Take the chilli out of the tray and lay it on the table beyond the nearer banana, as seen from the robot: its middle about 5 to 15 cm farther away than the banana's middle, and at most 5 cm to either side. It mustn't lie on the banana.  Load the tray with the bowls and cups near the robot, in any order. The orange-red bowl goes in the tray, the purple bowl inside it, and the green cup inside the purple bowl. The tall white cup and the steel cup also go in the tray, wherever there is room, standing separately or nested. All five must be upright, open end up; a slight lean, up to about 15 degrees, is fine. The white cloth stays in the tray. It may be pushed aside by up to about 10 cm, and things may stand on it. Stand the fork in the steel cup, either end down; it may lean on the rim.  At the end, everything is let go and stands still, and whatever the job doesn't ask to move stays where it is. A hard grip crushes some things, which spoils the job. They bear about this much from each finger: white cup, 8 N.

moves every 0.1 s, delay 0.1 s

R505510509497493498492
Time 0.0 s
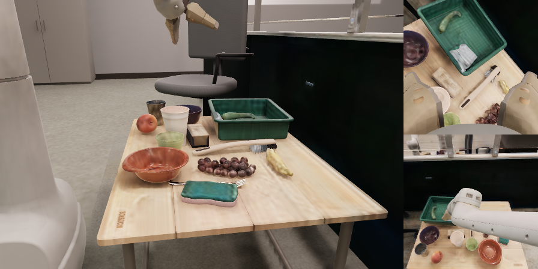C519 R497505484552576538421527555140e413418383

R510520519494486496492
R512528526492481494486
R514530528490477493490
R513530527490475493487
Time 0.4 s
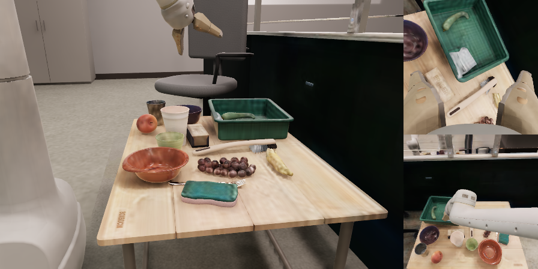C519 R502515492549577541413541527124e425424386

R513528526490476493491
R512527523490476493488
R511525523490476493491
R512524521490476492488
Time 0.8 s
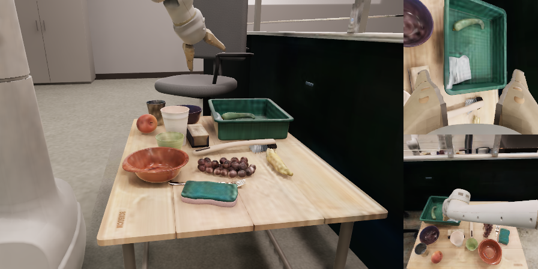C519 R507524501542579546414551491110e438430392

R511523522490476492492
R511523521489477493489
R511523521489476493492
R510523521490476493489
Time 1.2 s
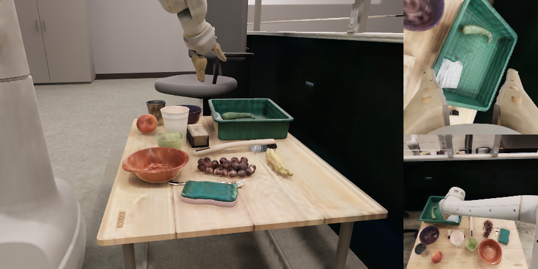C519 R512534510534582546432556452095e449436400

R511524520489476493492
R511523520489476493489
R510523521490477493493
R511524520490477492489
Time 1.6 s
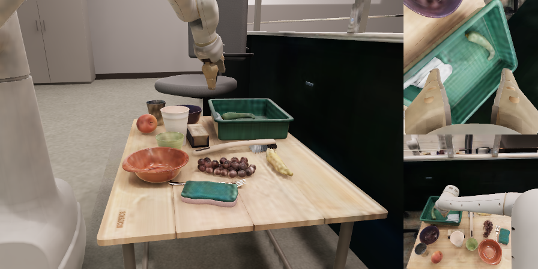C519 R516543518527586544462552423082e459443411

R511524521489476492492
R511524521489476493494
R511525523489476493500
R512527523489476492500
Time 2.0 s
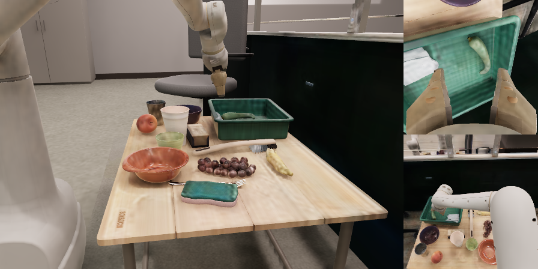C519 R521552527522590539500540408072e467449423

R512528524489476493500
R513530525489476493500
R514531528490477492500
R512528525492481494500
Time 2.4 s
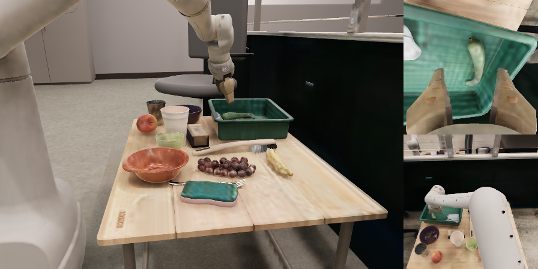C519 R527563537520593531538522410071e473457439

R511524521493486496500
R507514511496493498500
R501505504
R502500498
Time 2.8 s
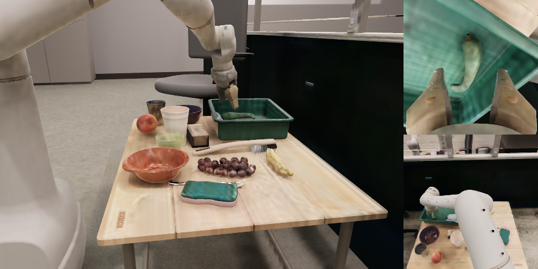C519 R530571545520594527554513417071e475464450

R501500499
hold
R504513503
R506526506
R504531508
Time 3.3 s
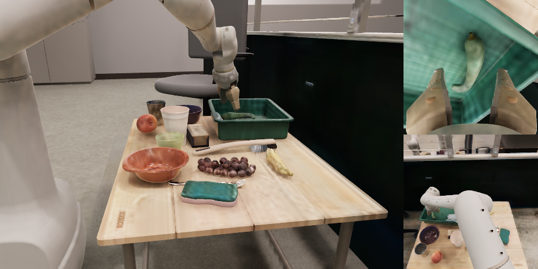C519 R532574545520594527554513417071e476466452

R505527509
R504520507
R502515505
R502507503500500499460
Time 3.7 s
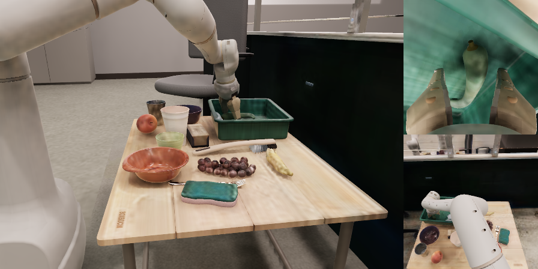C519 R533584548520594527554513417071e477473456

R501503502500500499460
R499501501500500500460
R499501501500500500463
R499501501500500500470
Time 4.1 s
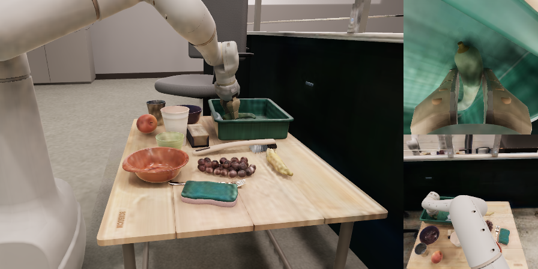C519 R534585548520594527554512417030e477474457

R499501501500500500471
R499501501500500500471
R499501501500500500472
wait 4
R499490500
R499481500
R501464500
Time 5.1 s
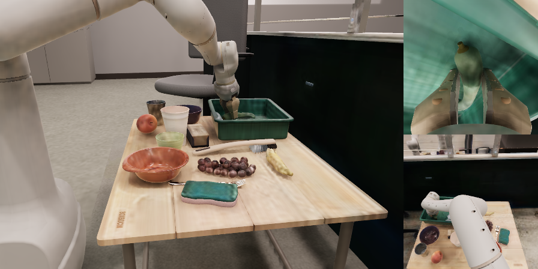C519 R533583548520594527554512417029e477472457

R502454499
R503455499
R502462499
R501480499
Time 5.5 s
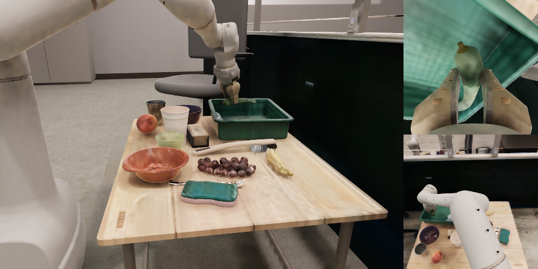C519 R533568549520594527554512417029e475465455

R502492498
R501498498
R501498498
R501499498
R501499498
R501498498
R501498498
R501498498
hold
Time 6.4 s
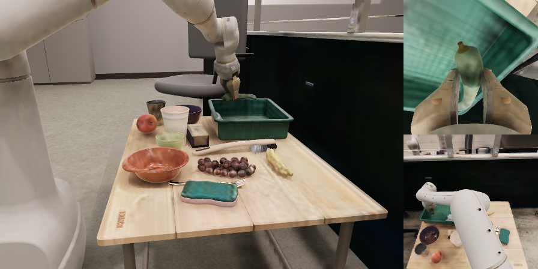C519 R534564548520594527554512417029e475463454

hold
hold
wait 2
R507498484500505500490
R513496468500510500490
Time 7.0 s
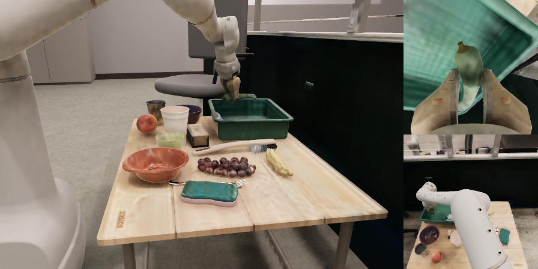C519 R534564547521594527553512416029e474462452

R521494450500516500490
R523493442500520500490
R526494437500523500490
R525495438500525500490
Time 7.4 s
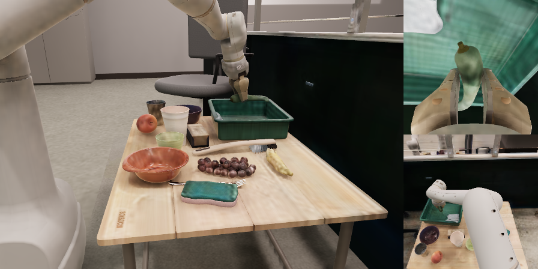C519 R542561527526594521530513405029e473458441

R524496439499527500490
R524497439499528500490
R524498440499529499490
R524499439499529499490
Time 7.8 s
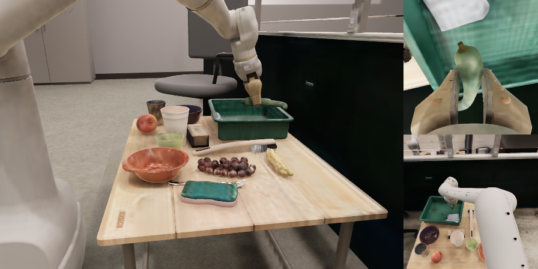C519 R552559501532594509489513401029e472456430

R524500440500529500490
R525501440500529500490
R524505439500529500490
R524508439500528500490
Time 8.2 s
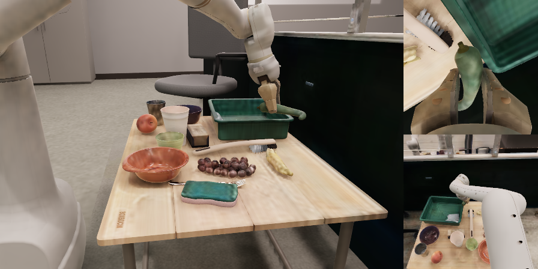C519 R561559476533594494448513415029e471457424

R525512439499527500490
R524516440499526500490
R521523448500522500490
R518527453500519500490
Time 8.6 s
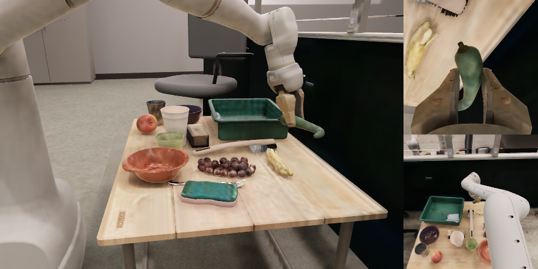C519 R571565448528594481418513444029e474465421

R511534468500515500490
R507537481500512500490
R503535492500506500490
R502531499
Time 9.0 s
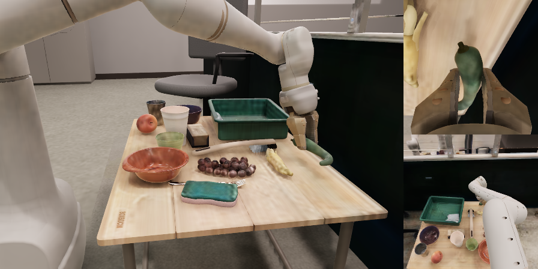C519 R574579438524594476410513459029e477476421

R501523503
R500517502
R501508502
R501504501
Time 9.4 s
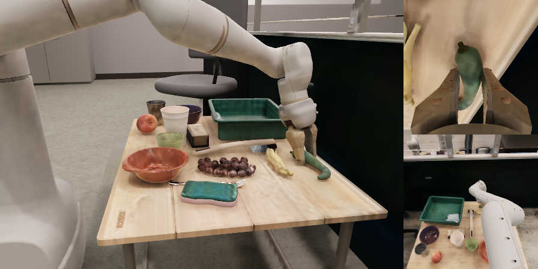C519 R574585438524594476410512459029e478480422

R502501502500500500522
R501501502500500500522
R500502502499500500517
R500502502
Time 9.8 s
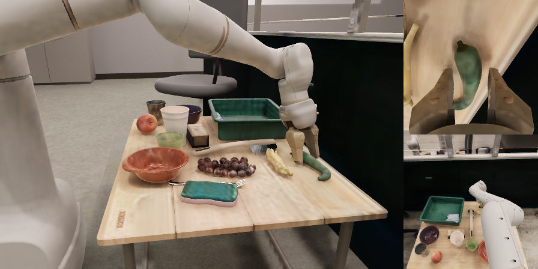C519 R574585438524594476409513460048e478481422

R500502502
R500502501
hold
hold
hold
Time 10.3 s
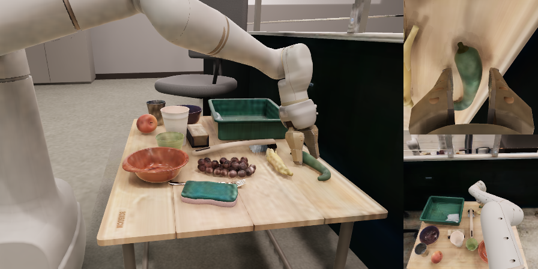C519 R574586439524594476409512459049e478481422

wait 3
R497488503
R494477506
R486471503502497500500
R478473498504494500500
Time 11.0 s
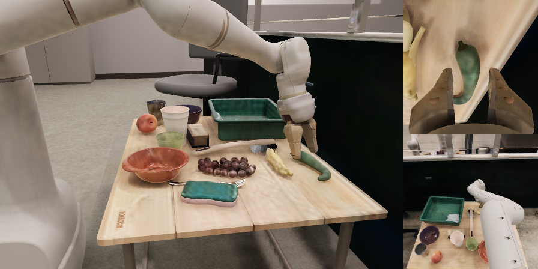C519 R572580441524594476410512459049e477476420

R463476486506491499500
R450479481507488499500
R443483474508486499500
R443486475509484499500
